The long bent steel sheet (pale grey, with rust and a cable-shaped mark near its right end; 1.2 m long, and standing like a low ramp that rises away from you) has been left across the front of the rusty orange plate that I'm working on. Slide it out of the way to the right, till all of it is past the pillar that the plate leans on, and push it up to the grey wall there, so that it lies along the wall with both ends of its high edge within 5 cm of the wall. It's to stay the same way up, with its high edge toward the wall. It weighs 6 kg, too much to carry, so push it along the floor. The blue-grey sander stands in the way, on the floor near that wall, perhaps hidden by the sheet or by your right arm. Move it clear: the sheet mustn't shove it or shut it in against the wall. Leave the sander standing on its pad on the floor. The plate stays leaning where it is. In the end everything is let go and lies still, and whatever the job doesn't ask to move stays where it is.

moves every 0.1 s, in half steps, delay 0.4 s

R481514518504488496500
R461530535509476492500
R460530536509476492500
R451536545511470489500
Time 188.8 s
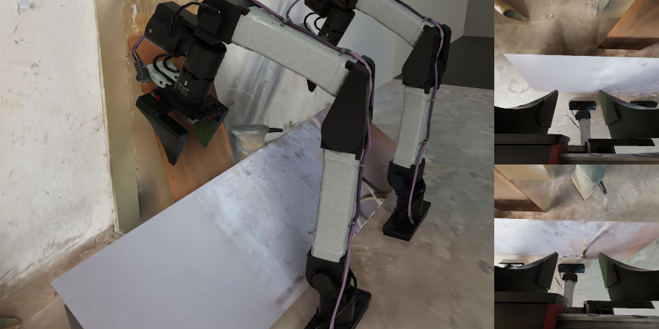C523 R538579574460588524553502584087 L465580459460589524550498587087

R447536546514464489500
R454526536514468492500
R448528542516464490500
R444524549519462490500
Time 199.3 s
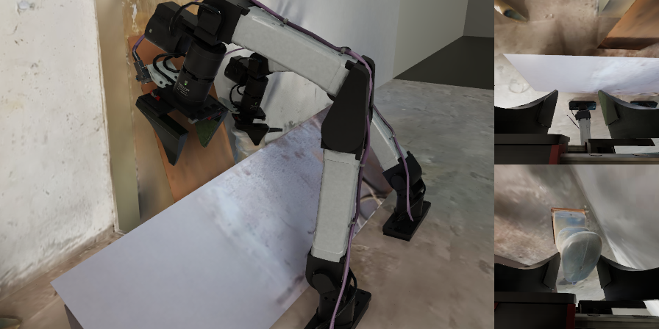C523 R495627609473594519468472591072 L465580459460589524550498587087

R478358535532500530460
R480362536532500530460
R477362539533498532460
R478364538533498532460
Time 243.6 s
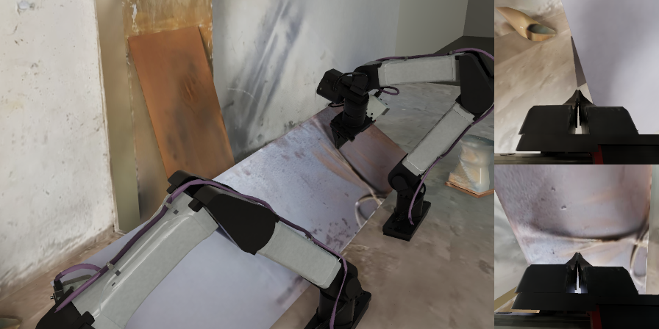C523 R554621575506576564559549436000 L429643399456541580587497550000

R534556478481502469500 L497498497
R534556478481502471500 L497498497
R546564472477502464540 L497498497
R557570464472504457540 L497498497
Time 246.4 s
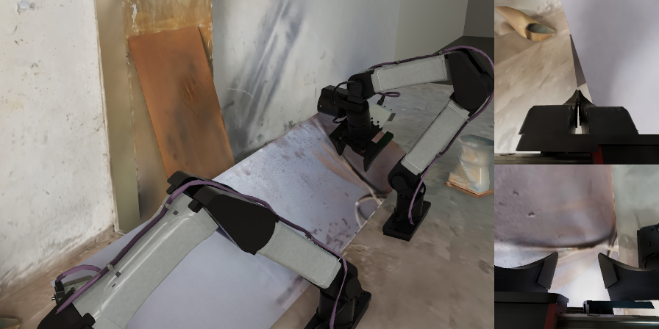C523 R565631570524581554566528430087 L429644399456541580587498550000

R602574424451504441500 L499496499
R599574424451504441500 L497496500
R603576422450504440500 L497496500
R603576422450504440500 L497496500
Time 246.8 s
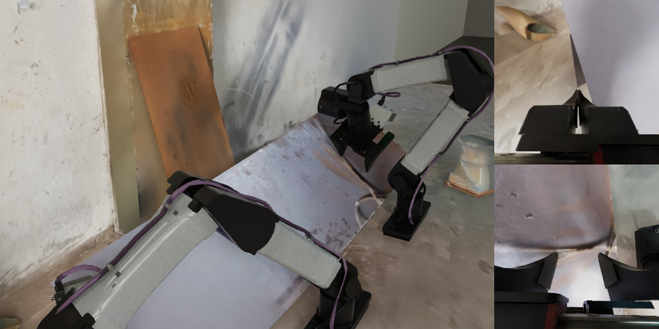C523 R566631570526580554566526429087 L429644399456541580587498550000

R603576422450504440500 L499496499
R602576421450504440500 L499496499
R599574421450506443500 L499496499
R597574422450506443500 L499496499
R600576420449506441500 L499496499
R600576420449506441500 L497496500
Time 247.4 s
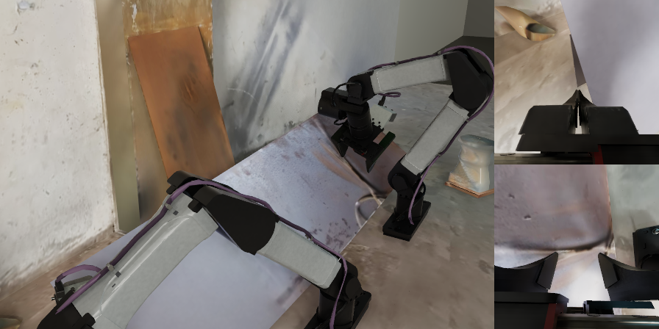C523 R567631570527580554566525429087 L429644399456541580587498550000

R600576420449506441500 L497496500
R600576420449506441500 L499496499
R597574419449504444500 L499496499
R597574419449504444500 L499496499
R597574419449504444500 L497496500
R597574419449504444500 L497496500
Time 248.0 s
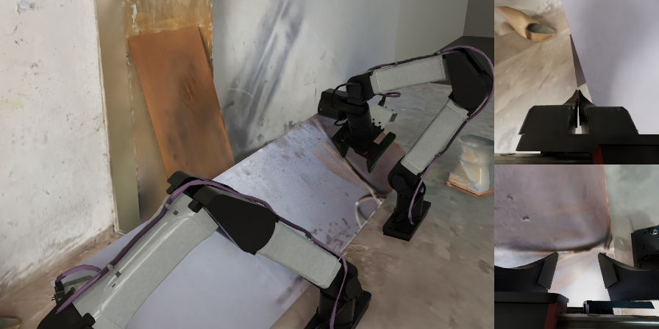C523 R567632570528580553566524429087 L429644399456541580587498550000

R597574419449504444500 L499496499
R597574419449504444500 L499496499
R596574421449504444500 L499496499
R596574421449504444500 L497496500
R597574419449504444500 L497496500
R597574419449504444500 L499496499
R500500500500500500500 L499496499
L499496499
R504506496 L497496500
R524526485488502481500 L497496500
R539546474479502470500 L499496499
R543548472476502467500 L499496499
R544550471476502467500 L499496499
R553556465472502463500 L497496500
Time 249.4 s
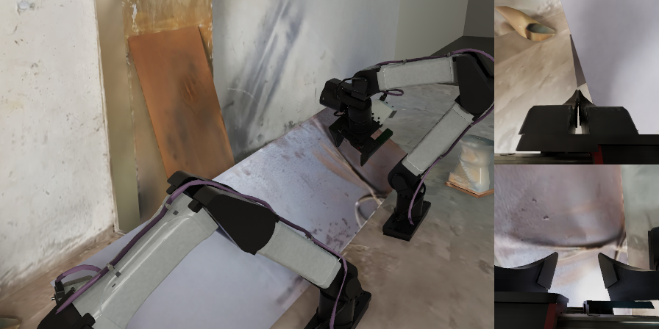C523 R563626573518578560562539432087 L429644399456541580587498550000

R559564457467502457500 L499496499
R567572452464502451500 L499496499
R572578447461502448500 L499496499
R579580440457504447500 L499496501
R586582433454504444500 L499496501
R593586429451504441500 L499496499
R597586425450504440500
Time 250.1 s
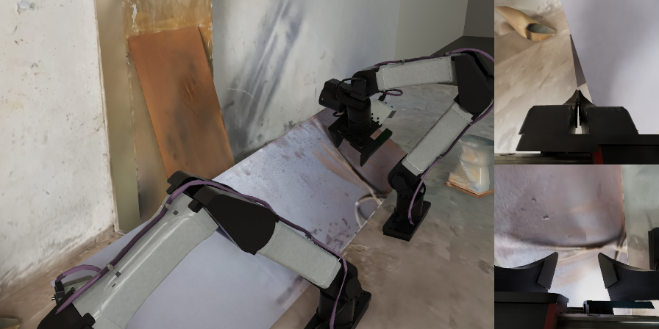C523 R563627573520578559563536431087 L429644399456541580587498550000

R594580428453504443500 L499496499
R600582422450504440500 L499496501
R600582422450504440500 L497496500
R600582422450504440500 L499496499
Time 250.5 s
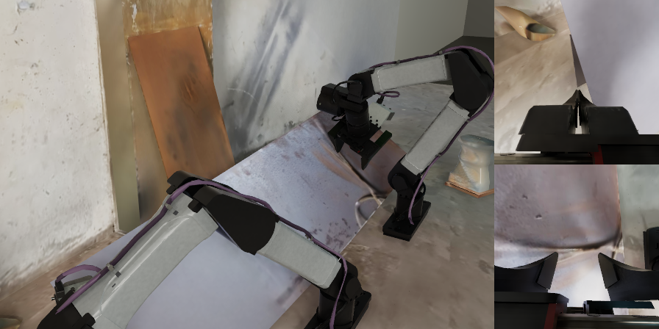C523 R563630572522579557564532431087 L429644399456541580587498550000

R600582422450504440500 L499496499
R600582422450504440500 L499496499
R600582422450504440500 L497496500
R600582422450504440500 L499496499
R600582422450504440500 L499496499
R600582422450504440500 L499496499
R600582422450504440500 L497496500
R600582422450504440500 L499496501
R600582422450504440500
R600582422450504440500 L499496499
R600582422450504440500
R500500500500500500500
L499496499
R503506497 L499496499
R520528486488502481500 L499496499
R534552478479502470500 L497496500
R539554477478502469500 L497496500
R539554477478502469500
R540554475478502469500 L499496499
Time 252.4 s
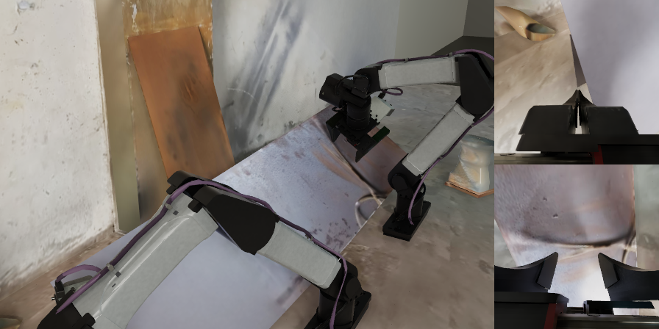C523 R559623575513576563560545434087 L429644399456541580587498550000

R539556474478502469500
R553548482481506457500 L511486526509504492500
R569540491485512447500 L522474551516508485500
R574538493485512445500 L526472556517508483500
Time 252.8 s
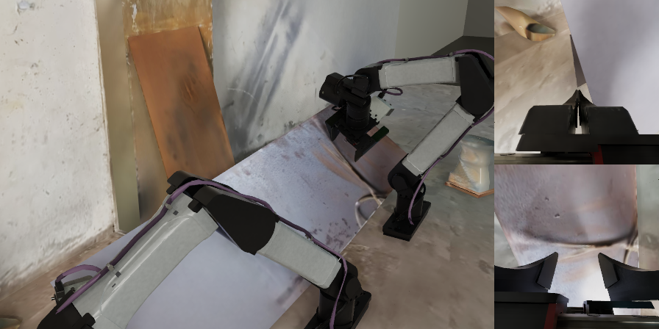C523 R559623575513576564560545434087 L429644399455541580587498550000

R586532497490516438500 L529468561519508482500
R600526497491518428500 L536462574522510476500
R608516499494522422500 L538458580524510474500
R610508502494522419500 L542454587527512471500
R610498502496520418500 L544454588527512471500
R607492502497518417500 L545456590526512469500
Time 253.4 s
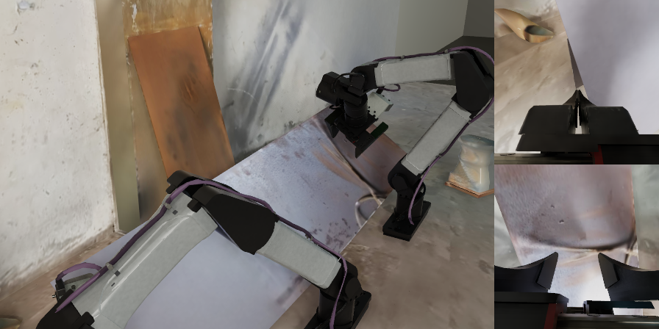C523 R562621579522571567562543434087 L430643400456540581587497549000

R603484500497516414500 L548456590527512468500
R599480502497516414500 L550456591527512468500
R588492493490512423500 L551456593527512468500
R577508484484508435500 L552458597527512465500
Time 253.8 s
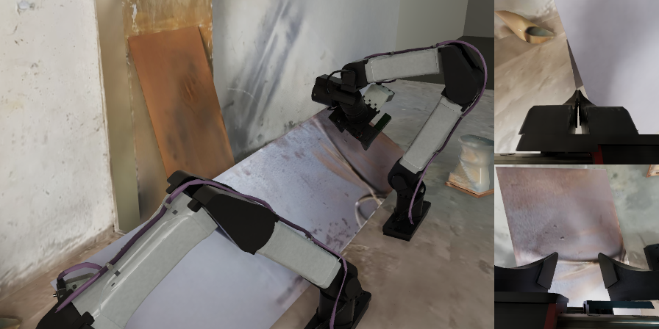C523 R569617583540560569563536431087 L430643400456540581587498548000

R568520476478506443500 L554458598527512465500
R563528473475506446500 L556458598529512464500
R561534471473506446500 L559458601530512462500
R561538471471504447500 L561460603532512461500
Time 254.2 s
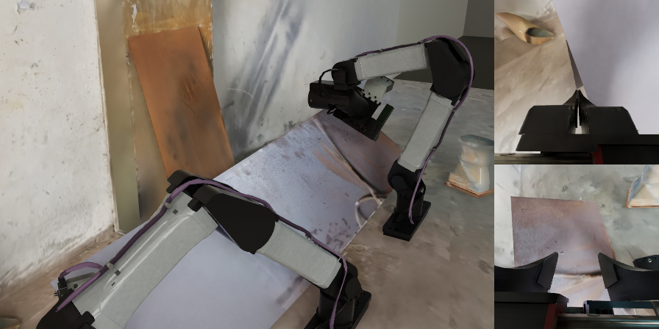C523 R575613586554547570565530430087 L429643400456540580588501548000

R563540470470504446500 L563460606532512458500
R566542467470504446500 L565460607533512457500
R564542466470504446500 L568460610533514457500
R564542466468504444500 L569460611535514455500
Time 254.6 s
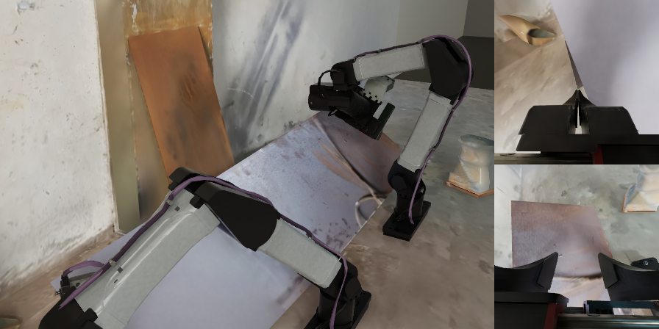C523 R575613586555546569564529429087 L429643400455540580588503548000

R564542466468504444500 L570460613535514455500
R566540467468504444500 L572460614536514454500
R567540466468504444500 L573460616535514452500
R564534466470504446500 L573460616536514451500
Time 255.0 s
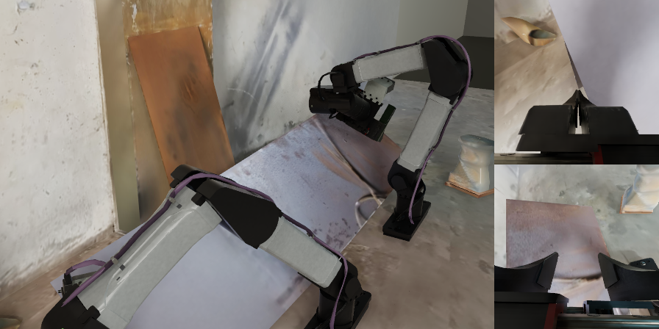C523 R577615585557546568565526428087 L429643399454541579588505548000

R561532468471502447500 L573460616536514451500
R558528468471502450500 L575462617538514450500
R558528468471502450500 L575462617538514450500
R558526468472502451500 L575462617539514448500
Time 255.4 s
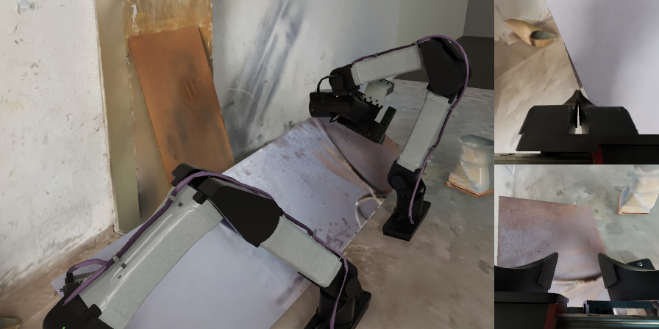C523 R578617585558546567565523428087 L429642399453541579588508548000

R558528468472502451500 L575462617539514448500
R558528468472502451500 L575460617539514448500
R558526468472502451500 L575462617539514448500
R557526470472502451500 L575462617539514448500
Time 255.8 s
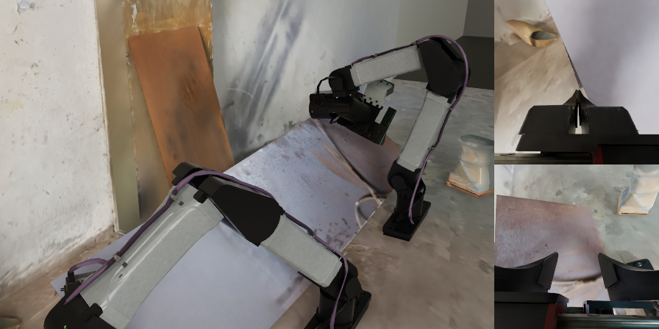C523 R578617584559546567565522428087 L429642399453541578588509548000

R557526470472502451500 L575462617539514448500
R557526470472502451500 L575462617539514448500
R557526470472502451500 L575462617539514448500
R557526470472502451500 L575462617539514448500
R500500500500500500500 L500500500500500500500
R500500500500500500500
R496494501 L504500507
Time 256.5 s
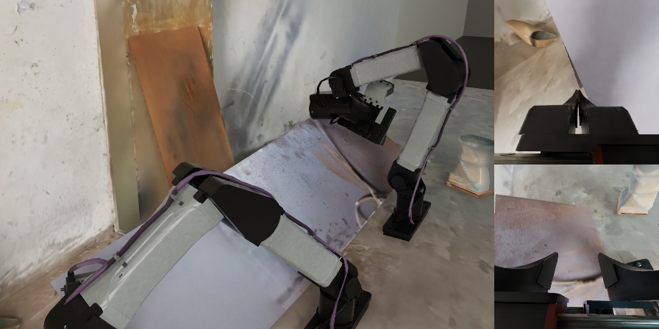C523 R579618584559545567566521427087 L429642399453541578588509548000

R503498497 L503500509
R504500496494500494500 L503500509
R506500494494500494500 L503500509
R506500494493500493500 L503500509
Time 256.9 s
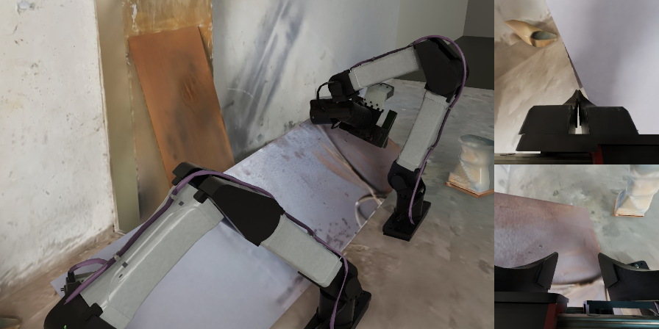C523 R579619584560544566566520427087 L429642399453541578588509548000

R507498493493500493500 L503500509
R507498493494500491500 L503500509
R505514479483498500482 L486504500510500502500
R501528466472496505482 L469506491518500505500
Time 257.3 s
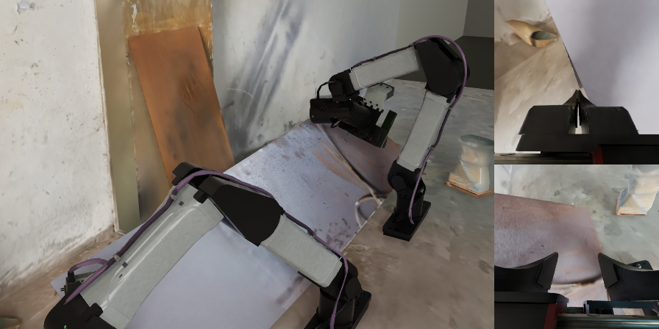C523 R579619584560544567566521427087 L429642399453541578588509548000

R496540453460496511470 L452512491525500506500
R497554442452494513481 L449524499531498503500
R495562435447494515470 L456526521533498499500
R495564432445492515481 L456518535531498500500
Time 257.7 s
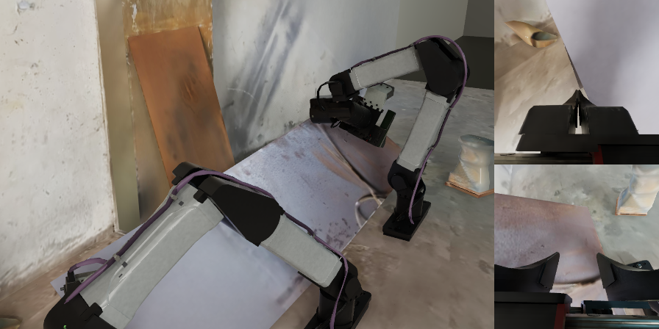C523 R579619584559546567565522428069 L426641399452539579587510548000

R493564432446492516470 L453512540527498502500
R491564431445492518481 L453514537527498502500
R491562433449492516475 L467516526520496500500
R490558438450492515486 L481520515511496500500
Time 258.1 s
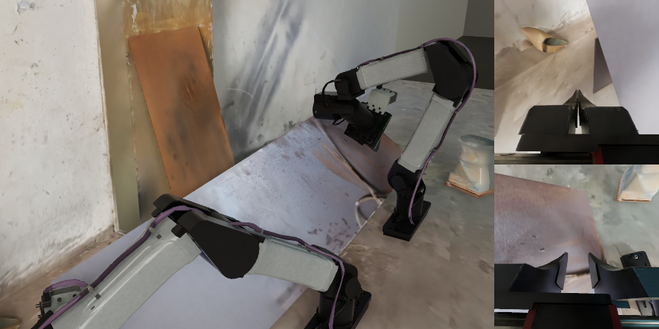C523 R577625578552561560565517426033 L418644399451527583587508549000

R487550449462492509500 L497520514507496499500
R486544460472494505500 L503512514
R486540469479496501500 L498496516
R489540472480496500500 L493480513496498510500
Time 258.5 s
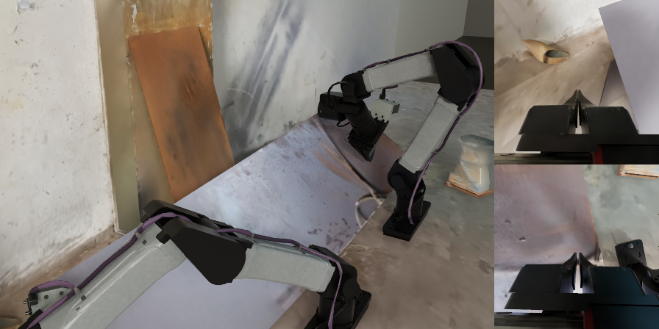C523 R576633571543576548566509426000 L413645406451518585587502550000

R489538472482498498500 L487476504494498511500
R489536472483498497500 L486482497494498511500
R491532473484498498500 L487488496497500508500
R492532474484498498500 L490490496497500506500
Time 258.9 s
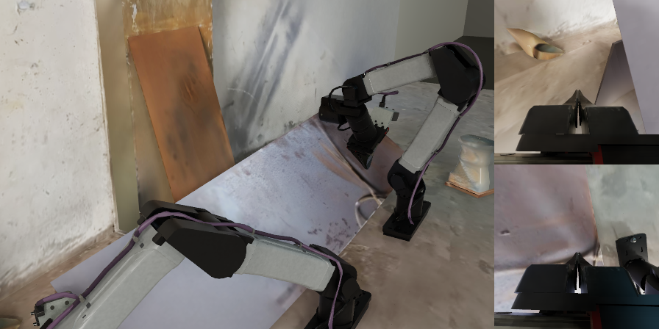C523 R574636570541579545567507426000 L416648410451517586587497550000

R493532473484500498500 L492490494497500506500
R493532473485500496500 L492490494497500506500
R496528473485500496500 L492490494497500506500
R496528473484500498500 L492490494497500506500
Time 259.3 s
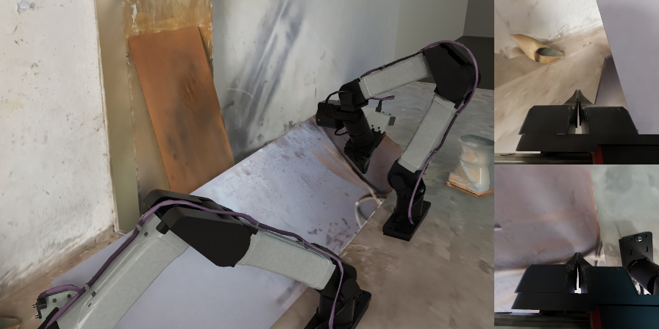C523 R573639570541580545567507426000 L415647410451517585586500550000

R495526474484502501500 L492490494497500506500
R495526474484502501500 L492490494497500506500
R493526473484502501500 L493490496
R495526474484502501500 L496492496
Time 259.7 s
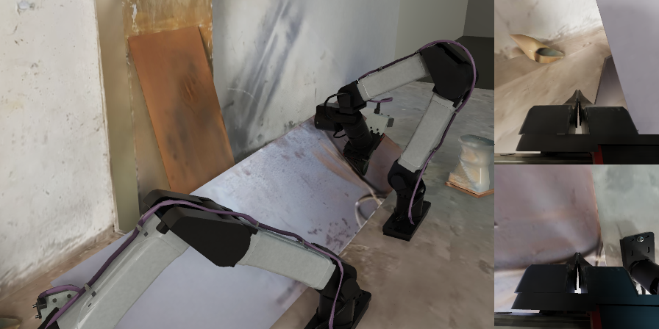C523 R573640570542579545568506427000 L415647410451517585586500550000

R495526474484502501500 L497494497
R495526474484502501500 L499496499
R495526474484502501500 L499496499
R493526473484502501500 L499496499
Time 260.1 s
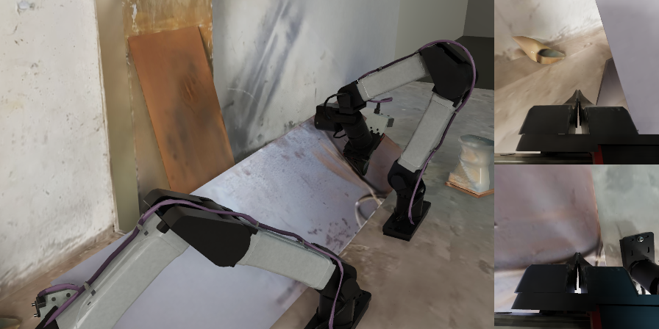C523 R573640570542579545568506427000 L414646410450517585586502550000

R493526473484502501500
R495526474484502501500 L499496499
R495526474484502501500 L499496499
R495526474484502501500
R495526474484502501500
R493526473484502501500
R495526474484502501500
R480522500491502508500 L507498524503504497500
R466518528498504516500 L515498550506508492500
R463516533500502517500 L516498557507508490500
R450514540507502521500 L523500561507510487500
R436512543512502527500 L527500574510514485500
R430510546515502530500 L530502580510514482500
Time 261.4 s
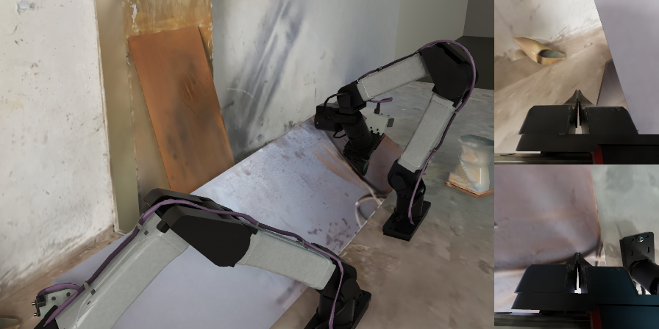C523 R573640570542579545568505427000 L414646411451517585587502550000

R424510548518504533500 L533504585512516480500
R426508553518504533500 L535506585510516479500
R427508554518504536500 L535510585507518479500
R427506557518504536500 L538512588507518479500
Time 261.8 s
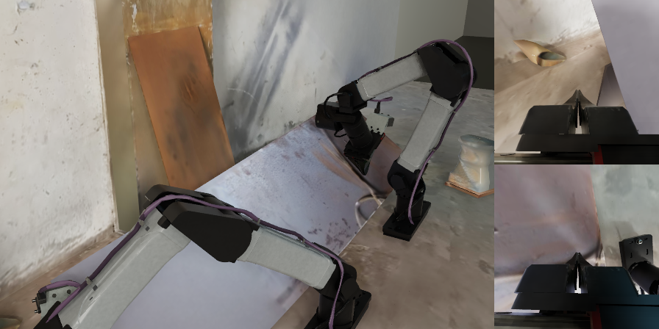C523 R574640571543579544568504427000 L414645411450515585586502550000

R428506558518506536500 L540514590507518479500
R427506557518506536500 L541516591505518479500
R427506557519506534500 L541520591505518479500
R430506554518504533500 L540524590502520479500
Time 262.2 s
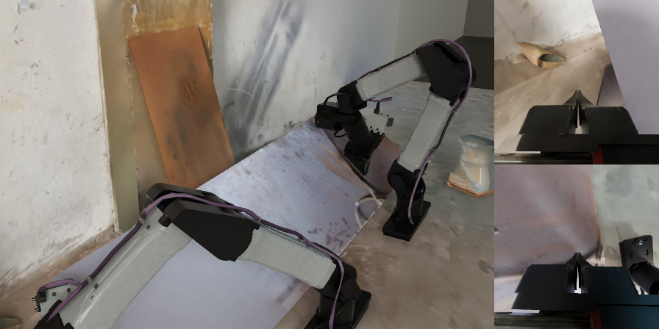C523 R574640572543579544568504426000 L414644411450513585586501551000

R430506551516504534500 L538528588500520480500
R431506553516504534500 L540530590500520480500
R431506556516504534500 L541530591500520480500
R433506554516504534500 L540532593497522480500
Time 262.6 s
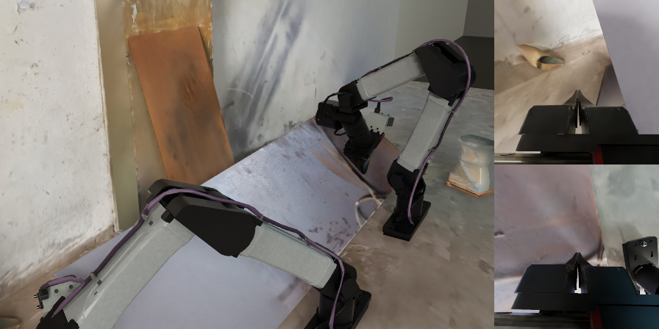C523 R574640574543579545567506426000 L415642412449512585586499551000

R433506551515502533500 L538532591497522480500
R434506550514502531500 L540534593496522482500
R434506550514504531500 L541536594497522480500
R434506550514504531500 L542536595497522480500
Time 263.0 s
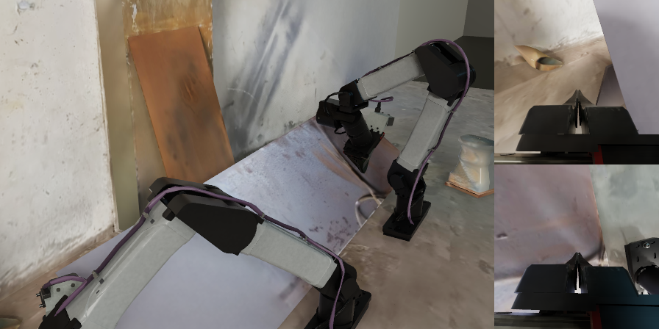C523 R574640576542579545566508425000 L416641413449510586586498551000

R434506550514502531500 L540538595495522480500
R437506550514502531500 L542540595495524480500
R437506550512502533500 L540542595495524480500
R437506547511502531500 L541544597495524477500
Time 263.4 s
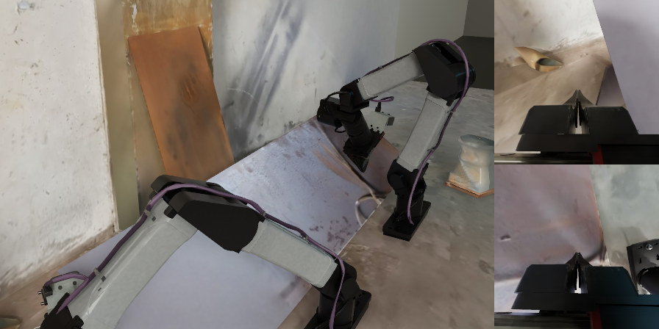C523 R574640577542578546565509425000 L417641414449510586586498551000

R438506546511502531500 L545546595495524477500
R437508544511502531500 L547546597495524477500
R437508547511502531500 L547544597495524477500
R438508546509502530500 L548546596495524477500
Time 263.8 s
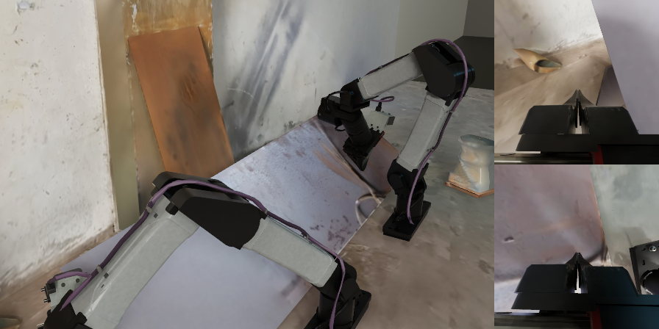C523 R574640579542578546564511424000 L417640415450509586586499551000

R438508546509500530500 L547546597495524477500
R439508543509500530500 L548546596495524477500
R439510543509500530500 L549546597495524477500
R439510543508500528500 L549546597492524477500
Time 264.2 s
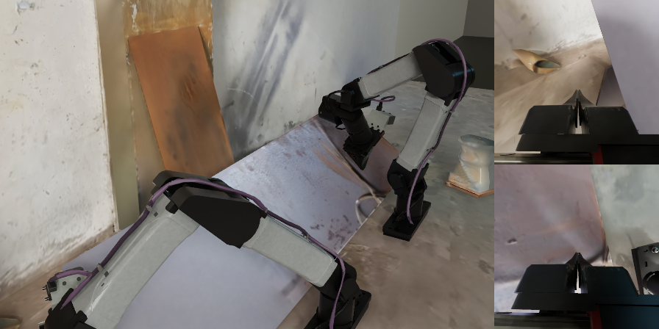C523 R574640581541578547563512423000 L417640416450509586586498550000

R440510541508500528500 L549546597492524477500
R440510541507500530500 L548546596492524477500
R441512537505498528500 L545544595492524477500
R440512536505498528500 L545544593492524480500
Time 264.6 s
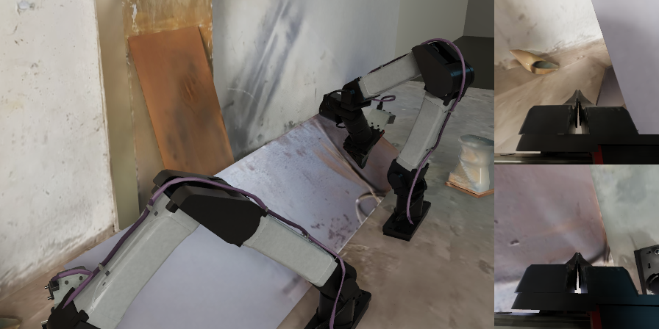C523 R574640583541578547562514423000 L418640417450508586586497550000

R440512536505498528500 L547544591492524480500
R441512537504498530500 L548544593492524480500
R441512537504498530500 L548544593492524480500
R443512539504498530500 L549544594492524480500
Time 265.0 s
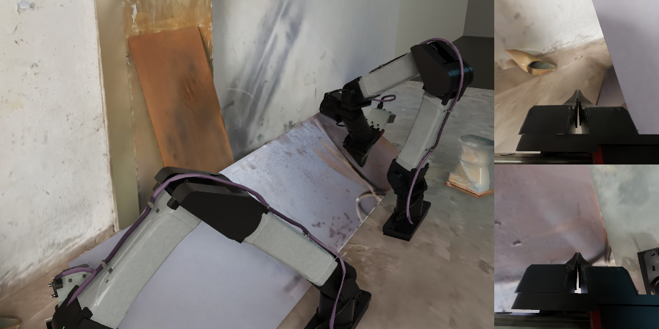C523 R575639585541577548561516423000 L419640419451509587587496549000

R443514536502498528500 L548544593492524480500
R443514533502496528500 L548544593492522480500
R442514532501496527500 L550544591492522480500
R442514532501496527500 L550544591492522480500
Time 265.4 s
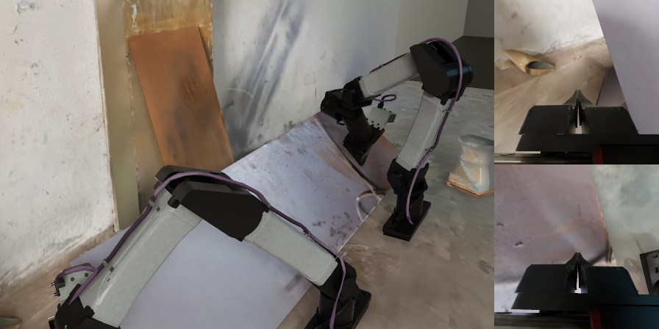C523 R575639587541577549560517422000 L420640420452509587587496549000

R444516529501496527500 L547542591493524479500
R444516529498496527500 L547544591493524479500
R444516529500496528500 L550544591493524479500
R444516529500496528500 L552544594493524476500
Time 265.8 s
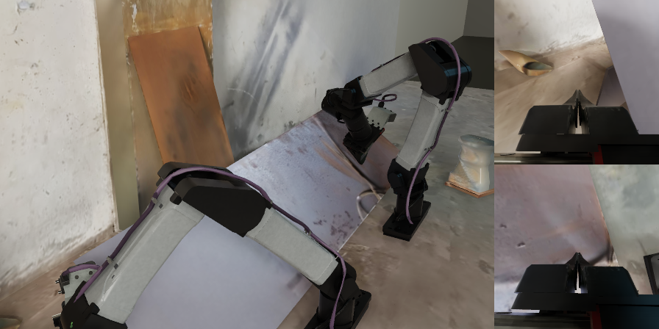C523 R575639589541576550559519422000 L421641421452509587587496549000

R444518529501496527500 L554544593493522476500
R446518530501496527500 L554542593493522479500
R446518530500496525500 L554542593493522479500
R446518527498494527500 L551542593493524479500
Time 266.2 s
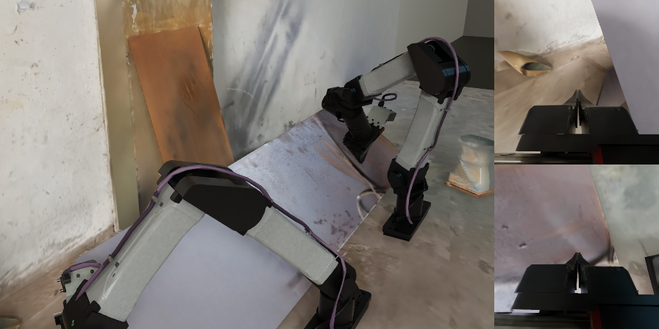C523 R575639590541577550559519421000 L421641422452509587588497548000

R446518525497494525500 L550542591493522479500
R446520525498494527500 L551542590495522477500
R444520526498494527500 L552542591495522477500
R456524509491494520500 L541542571492518483500
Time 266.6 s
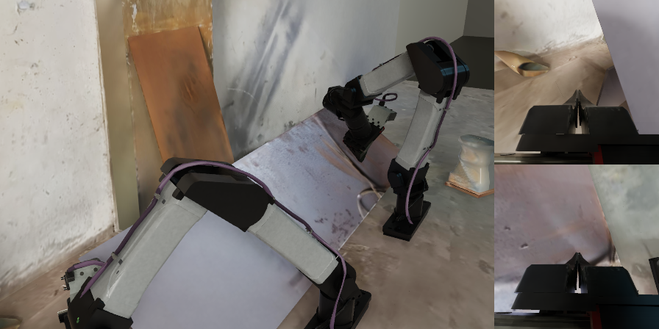C523 R575639592541576550558521421000 L423641423453509588588496548000

R466526497487494515500 L534542556489516486500
R472528488481494512500 L528542546489512489500
R473528487481494512500 L528544546489512489500
R478530480479494510500 L525544537487510490500
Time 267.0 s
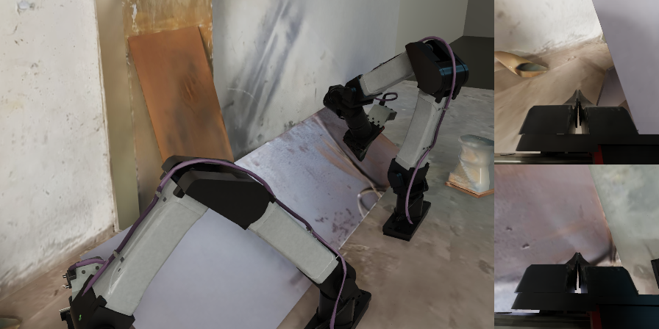C523 R576638593541576551557522421000 L423641424453510588588496547000

R482530476479494507500 L522544531487510490500
R485530473477494505500 L521544527486508491500
R489530469475494502500 L518544521486508491500
R491532464472494502500 L517544517485506493500
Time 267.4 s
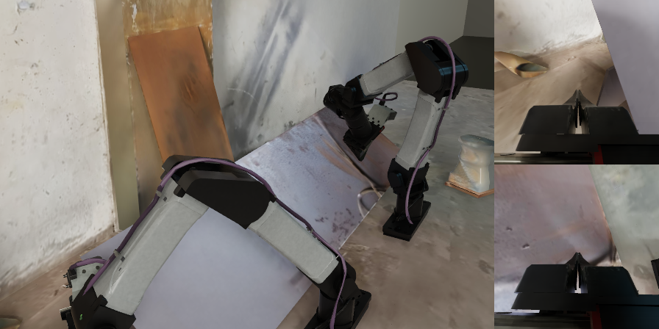C523 R576638593541576551557522421000 L423641424453510588588497547000

R492532463472494502500 L514544512483504494500
R496532459470494501500 L513544507483504494500
R495532460470494501500 L513544507485504493500
R495532460470494501500 L514542509485504493500
R495532460472494500500 L513542510486504491500
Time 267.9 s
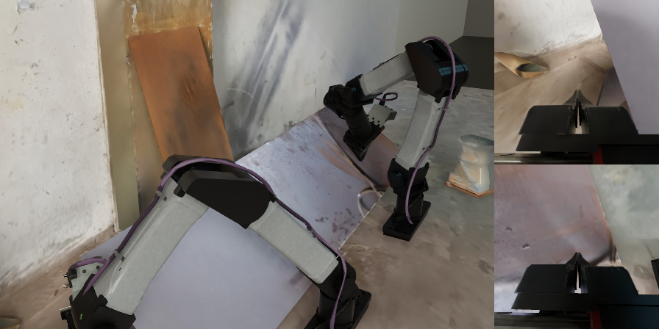C523 R576638593541576550557522421000 L423641424453510588588498547000

R494532462472494500500 L513540510486504491500
R494532462472494500500 L513540510485504493500
R494532462472494500500 L513540510485504493500
R494532462472494500500 L513540510486504491500
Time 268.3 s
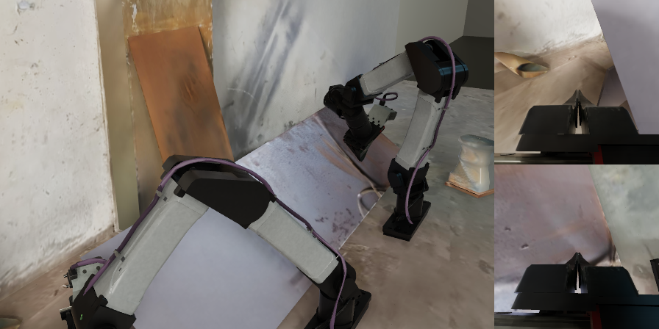C523 R576638593541576550557521421000 L423641424453511588588499547000

R494532462472494500500 L513540510486504491500
R495528466475494502500 L513540510487504493500
R493524470480496505500 L513538510487504493500
R491522473482496507500 L513538510487504493500
R491522473483494505500 L513538510487504493500
R491522473483494505500 L513538510487504493500
R489522474483494505500 L513538510487504493500
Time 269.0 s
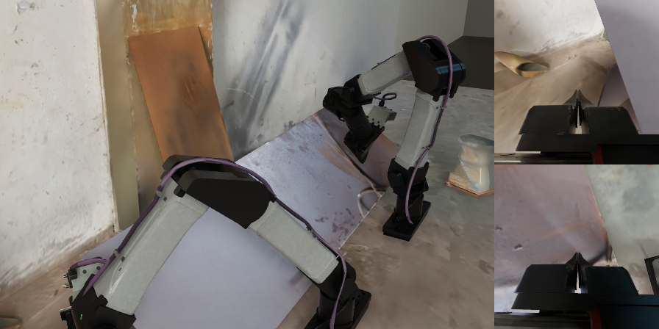C523 R577640592543577547558516420000 L423642424453511588588499547000

R489522474483496505500 L513538510487504493500
R491522473483496505500 L513538510487504493500
R491522473483496505500 L513538510487504493500
R492522474484496507500 L513538510487504493500
R490520476484496507500 L513538510487504493500
R490520476484496507500 L513538510487504493500
R489520474484496507500 L513538510487504493500
R490520476484496507500 L513538510487504493500
R490520476484496507500 L513538510487504493500
R479526504491494514500 L519526526490508490500
R466532531497490523500 L526514544493510484500
R464532532497490523500 L526514544493510484500
R450526537504492527500 L533516554493514482500
R433518543511492534500 L537516567497516480500
R427516548515494538500 L540516573499518479500
R423512553518494541500 L544516580499518479500
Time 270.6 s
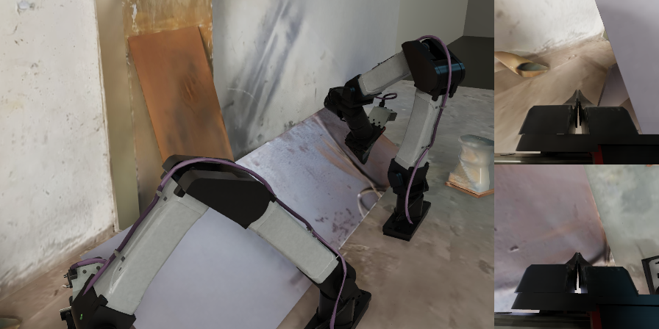C523 R578641592543579544559512420000 L423642424453512588588498547000

R424514557518494541500 L545516581499518479500
R424514560518496541500 L548518584499518479500
R424514562518496541500 L547514586499520482500
R427514563516496540500 L545514587500520483500
